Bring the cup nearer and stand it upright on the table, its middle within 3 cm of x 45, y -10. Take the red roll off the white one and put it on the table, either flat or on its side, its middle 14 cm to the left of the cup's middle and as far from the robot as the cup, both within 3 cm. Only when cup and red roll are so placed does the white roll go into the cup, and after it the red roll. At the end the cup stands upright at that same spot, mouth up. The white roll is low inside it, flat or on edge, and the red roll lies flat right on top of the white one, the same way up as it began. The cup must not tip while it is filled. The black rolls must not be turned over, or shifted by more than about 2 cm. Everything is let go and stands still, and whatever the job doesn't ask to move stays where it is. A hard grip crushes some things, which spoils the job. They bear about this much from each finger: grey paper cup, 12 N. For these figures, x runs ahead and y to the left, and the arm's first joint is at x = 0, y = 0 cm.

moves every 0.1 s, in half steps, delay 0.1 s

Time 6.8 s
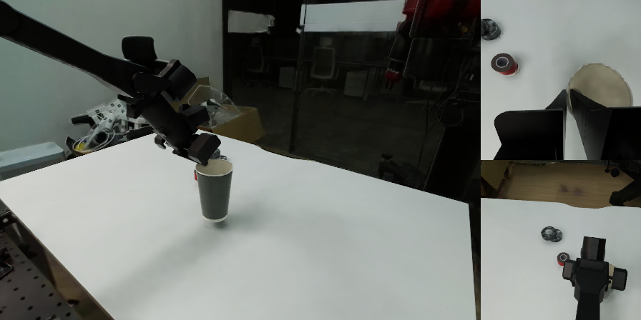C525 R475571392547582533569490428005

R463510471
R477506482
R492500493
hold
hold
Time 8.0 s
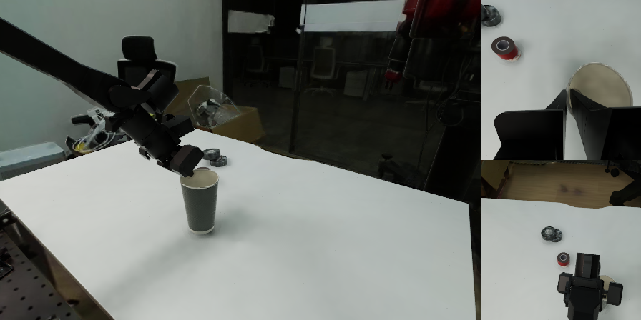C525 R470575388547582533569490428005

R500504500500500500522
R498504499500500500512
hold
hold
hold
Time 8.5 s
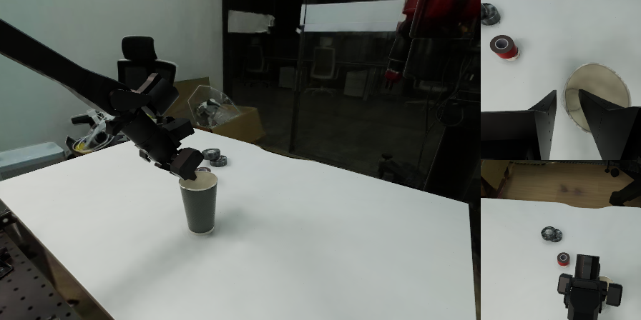C525 R470576388547582533569490428028

hold
R495492496
R491484495
R489476496
R492474499
R495476503500500500540
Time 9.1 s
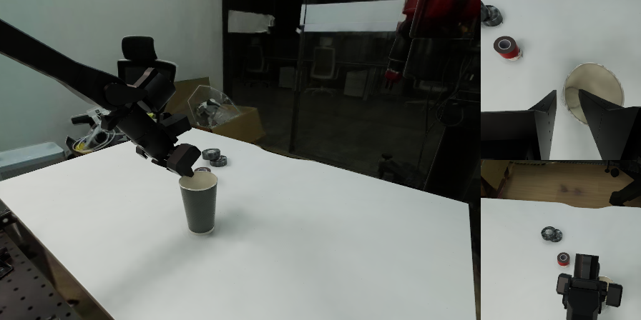C525 R469572387547582533569489428028

R498476506500500500540
R499476508500500500530
R501476511500500500509
R502484507
R499494502
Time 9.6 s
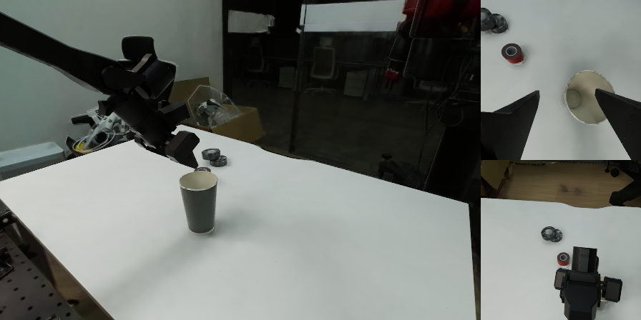C525 R469566389547582533569490428072

R499502502
R500500500
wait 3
R502502507
R505508529499496502500
R511512556501490504500
R511522582500486506500
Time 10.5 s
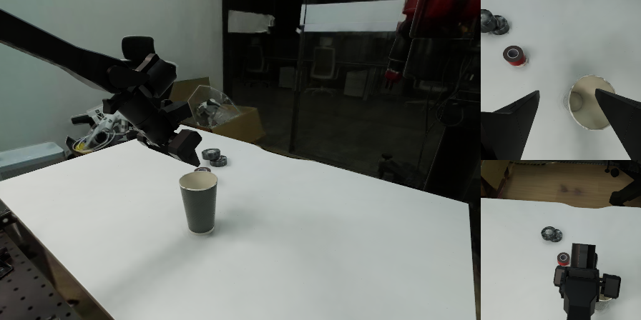C525 R470568394546582534570490429072

R508536597500482506500
R504546607501480509500
R502554608501480509500
R495560604501480509500
R489564591499482508500
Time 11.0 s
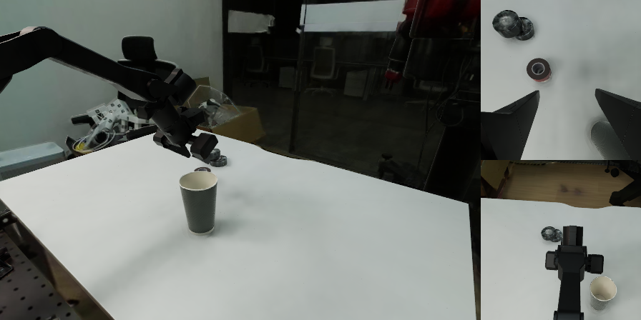C525 R471580420533585541581496442072

R485558575500484506500
R488546555501488504500
R493530534501492503500
R496512513
hold
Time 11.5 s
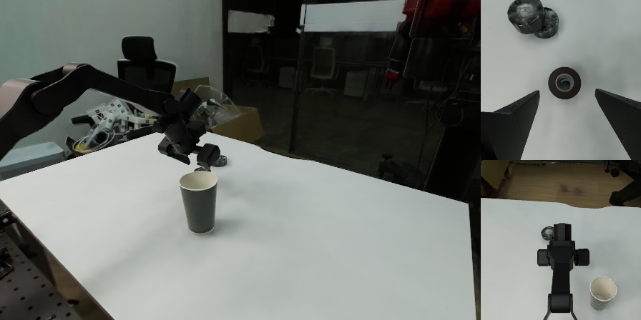C525 R468591431526586543586499449072

hold
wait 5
R502510507
R507518511497500501500
R506514508
R504516506
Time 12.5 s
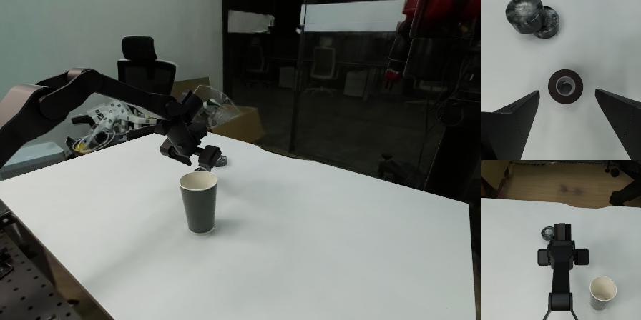C525 R469593433526587543586499449072

R506516508
R504516506
R504514506
R504514506
R506516508
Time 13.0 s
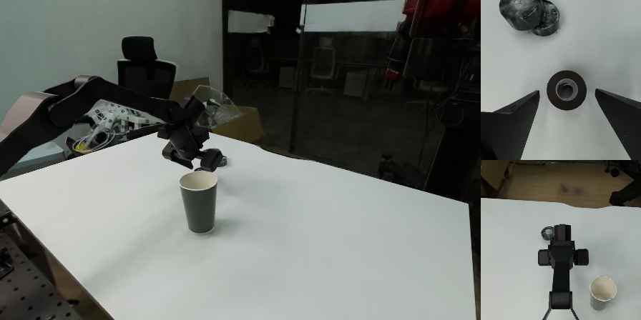C525 R470597434526587543586499449072

R503512505
R503510505
R503510505
R504510506
R501506503
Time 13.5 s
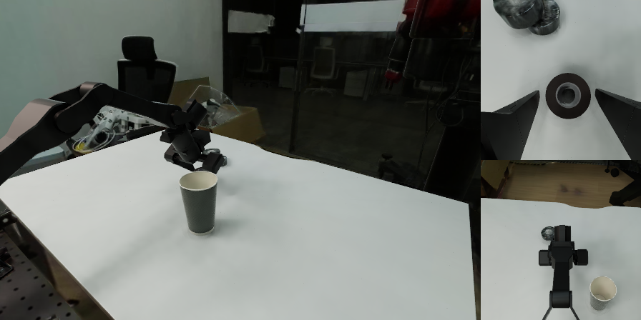C525 R471600436526587543586499450072

R502502501497500501468
R500500500497500501468
R500500500500500500481
R500502500500500500492
R500502500500500500492
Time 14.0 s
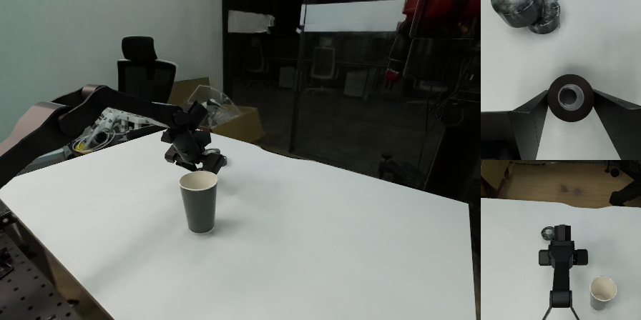C525 R471600436525587542586499450048

R500500500500500500492
R501490498
R500478500
R500474500
R502472501
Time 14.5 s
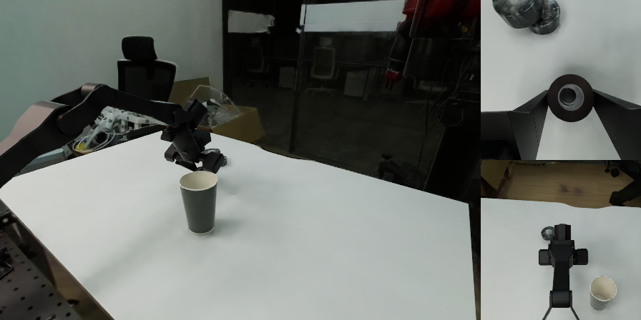C525 R471597436525587542586499450048

R502484501
R499492502
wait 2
R500498500
R495498496500504500490
R489500490500506500490
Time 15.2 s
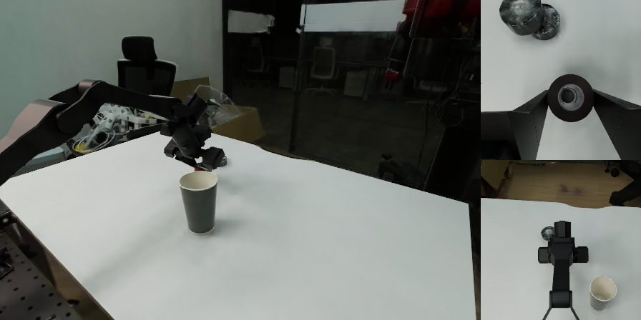C525 R470595436525587542586499449048

R482502484500510500490
R475504479500512500490
R470506471497514501490
R466504463497516501490
R461508458500518500490
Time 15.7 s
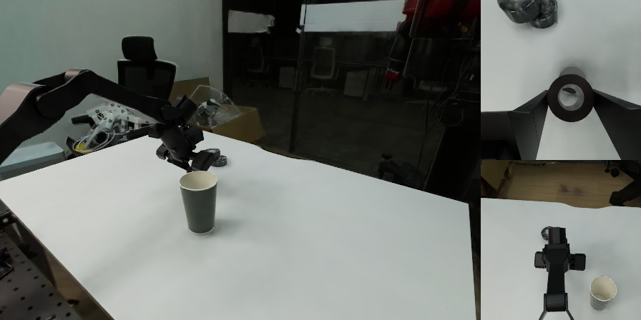C525 R464596429529588538581499441048

R457508452500518500490
R457510446500518500490
R457508439500518500490
R458508437501518498490
R459510438501518498490
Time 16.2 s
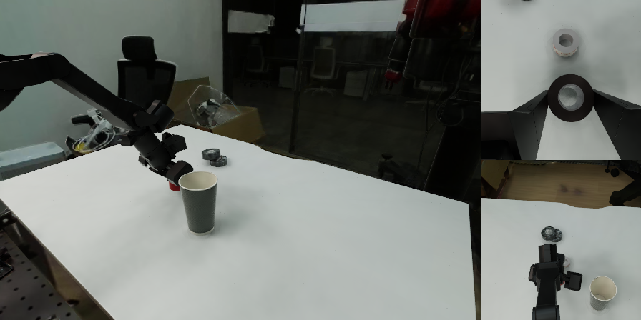C525 R453598415535588533570498429048

R465510442503516499490
R470508446503514499490
R475506454501510498490
R482504465501508498490
R488502479
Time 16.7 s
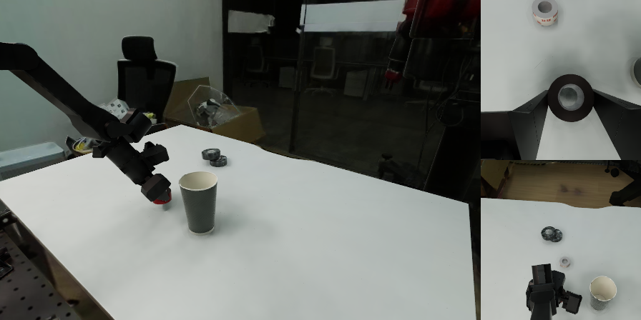C525 R445599403540587530563498422048

R495502490
hold
hold
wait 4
R500508500
R500516500
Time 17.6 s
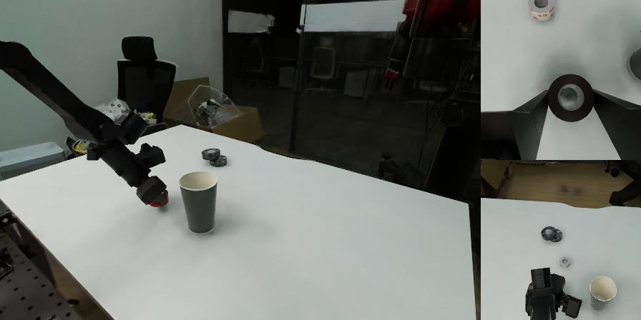C525 R445599402540587530562498421048

R500520500
R498522499
R500518500
R500514500
R498508499500500500518
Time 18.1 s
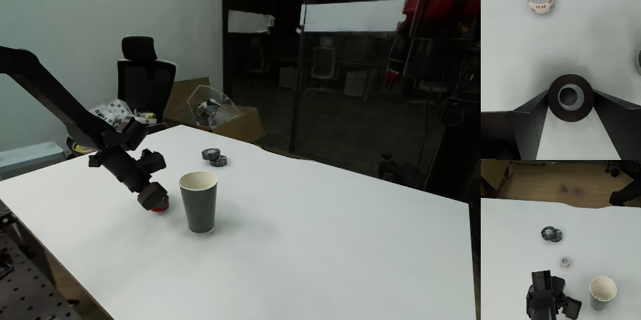C525 R445604402540587530562498421048

R500502500500500500518
R500502500499500502513
hold
hold
hold
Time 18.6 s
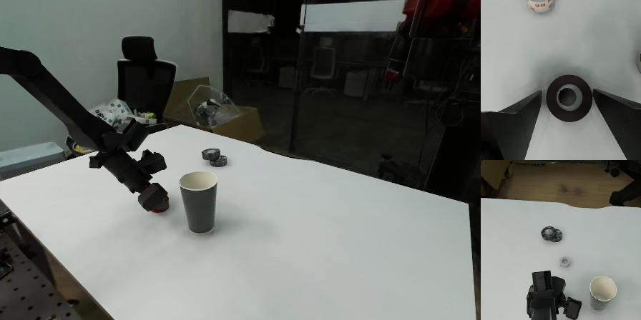C525 R445604402540587530562499421066

hold
R500490500
R500478500
R498474499
R500472500
R499472502
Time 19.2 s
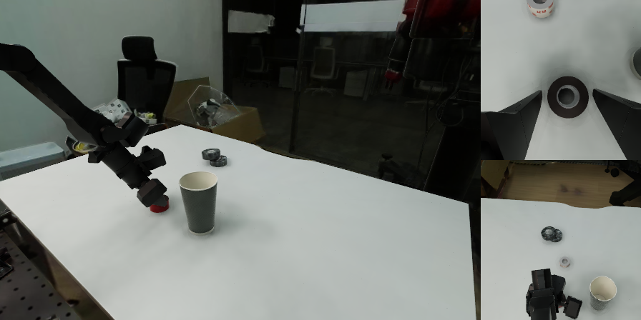C525 R445600402540587529562498421066

R501470503
R500482500
R500494500
hold
hold
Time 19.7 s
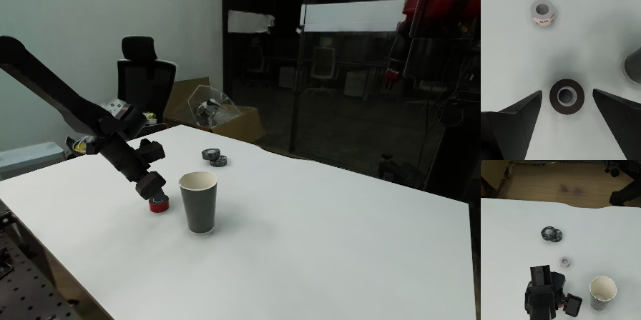C525 R445596402540587530562499421066

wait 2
R503500505
R507498517500496500500
R516498533500490500500
R524498548497486501500
R529496558497482501500
R534496564499480502500
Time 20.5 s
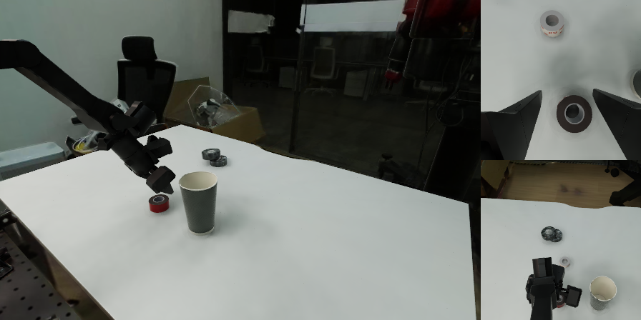C525 R449595411536587532568499427066

R539498568500478500500
R541498566500478500500
R539500561500476500500
R535500558500476500500
R534502551500478500500
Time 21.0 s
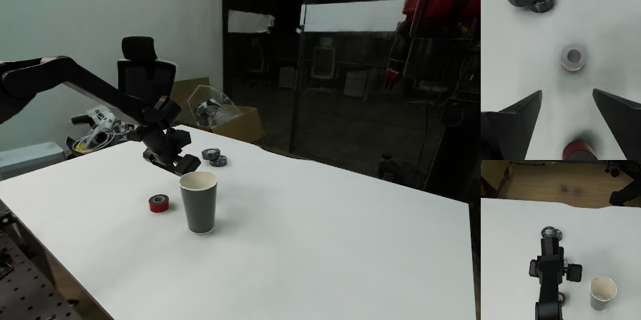C525 R459596427529587539581499441066

R530504542501482498500
R525502532503484499500
R518502523500488500500
R511500512500492500500
R503500505
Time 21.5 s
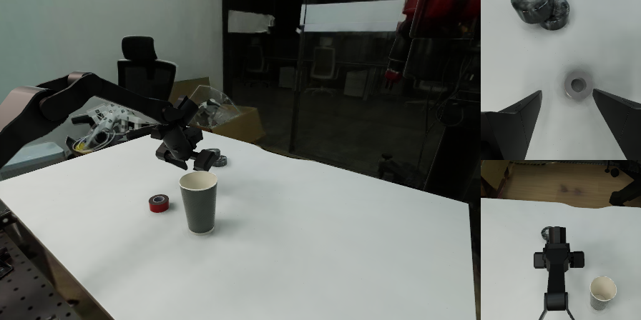C525 R465596434524587543587499451066

hold
hold
hold
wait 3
R505508504500500500461
R509518503497502501461
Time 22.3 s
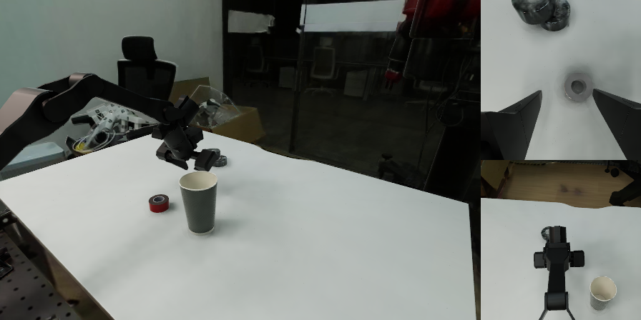C525 R465597435524587543588499452051

R508520507497500501476
R508518507
R507512504500500500509
R504510506
R502514507
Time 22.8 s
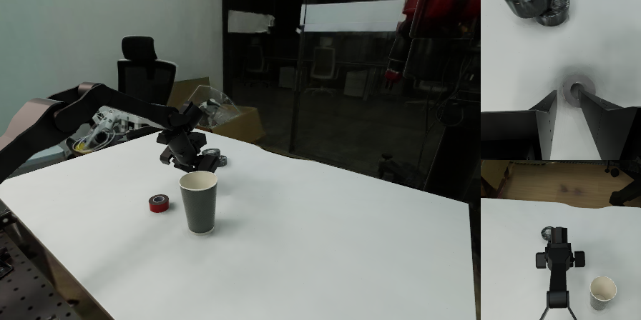C525 R467601436524588542587499452027

R504516506
R503508503
R504504506
R503506505
R503508505
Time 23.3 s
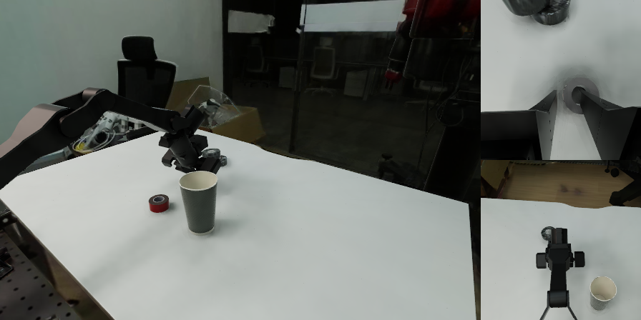C525 R468604437524588542587499452027

R499504502499500502479
R499500502500500500479
R500498500500500500492
R501500498499502502494
R500502500498500499494
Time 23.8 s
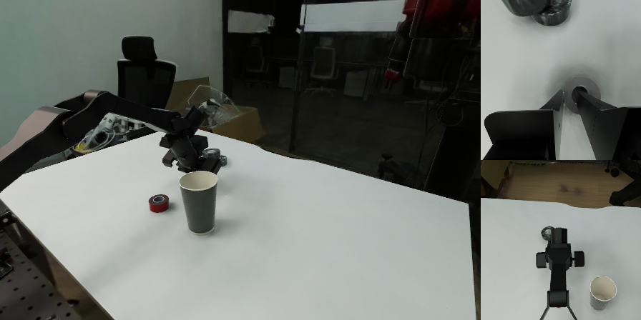C525 R468604438524588542588499452013

R500502500500500500494
R501490498
R501482498
R500476500
R501470503
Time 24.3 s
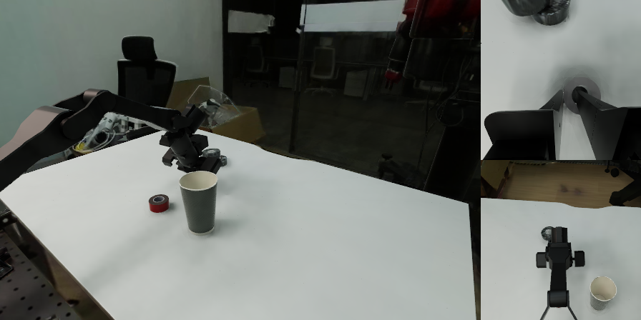C525 R468602437523588541587499451013

R499482502
R500492500
hold
hold
hold
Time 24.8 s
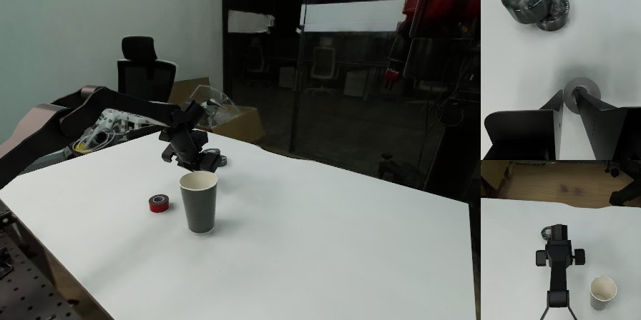C525 R468600437523588541587499451013

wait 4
R504492495498500499490
R515474473495500503490
R528450442490498505490
R538428411485498508490
R537410390484498511490
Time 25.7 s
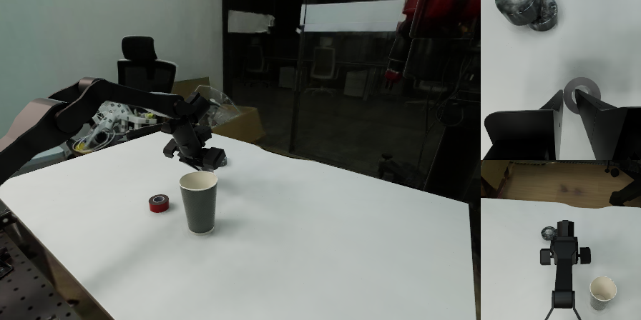C525 R473591427521591536588499452013

R528402372482498515490
R518396365484498516490
R506398363484498516490
R492404371486500516490
R484420389491500516490
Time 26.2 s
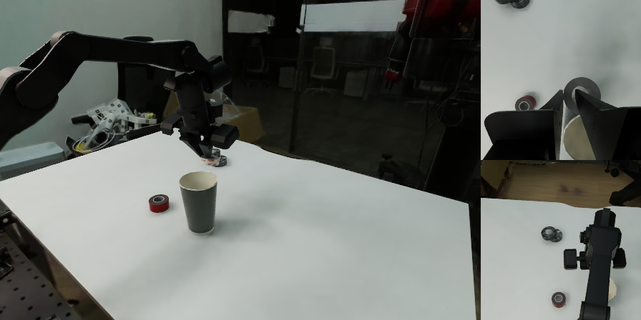C525 R477564395507597523588505452013

R482438414494498513490
R488464448497498508490
R494488479
R499498497
hold
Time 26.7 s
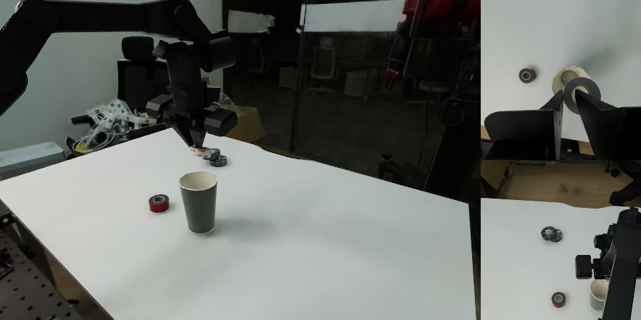C525 R475555383502598521588508453013

hold
hold
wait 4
R501510498497500501490
R498522499497500503490
R500528500496500505490
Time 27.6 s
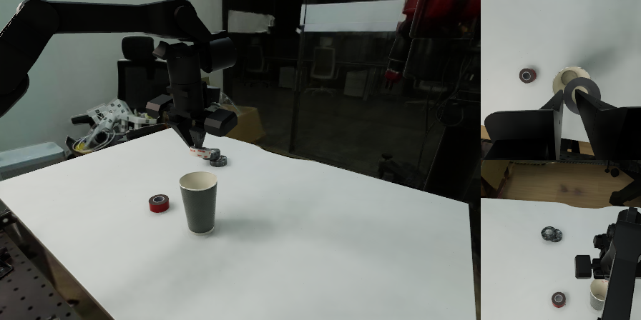C525 R475557383501598520588509453013

R500530500494500504490
R500526500
R501528498496500505490
R500528500496500505490
R500526500496500505490
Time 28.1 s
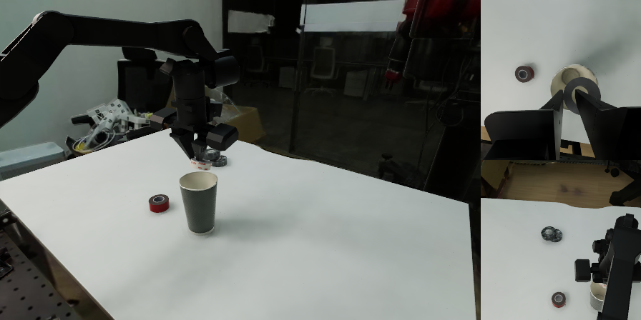C525 R475564383497599517587511453013

R500528500
R502530501497500503490
R500528500
R500526500497500501490
R500528500
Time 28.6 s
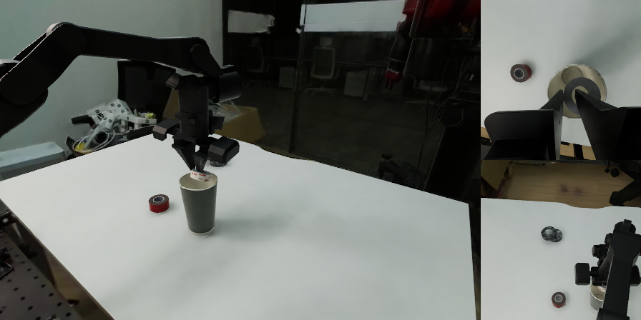C525 R474571383495599514587512452013

R499528502
R500530500
R500528500
R500526500
R502526501
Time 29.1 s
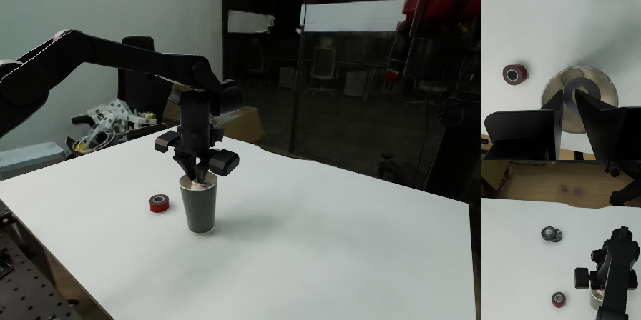C525 R474578383494599514587511452013

R501526503
R500528500
R499528497
R500526500
R500524500
